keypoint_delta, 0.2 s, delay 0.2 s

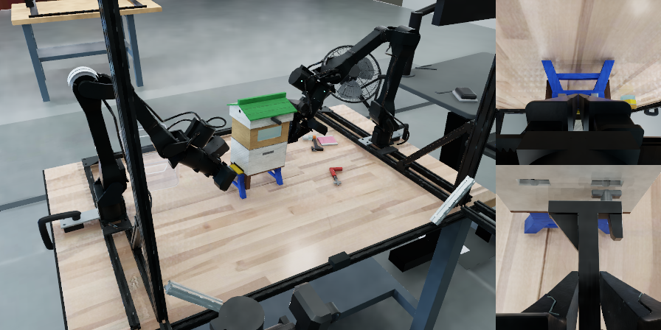R 137 617 1165, -49 81 -31, -54 0 84, 11. L -56 667 1031, 65 64 41, -54 0 84, 0. Camera 731, 0 52 85, 100 0 0

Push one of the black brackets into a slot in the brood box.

R495499496493500509505500490 L500500500498500504502500497
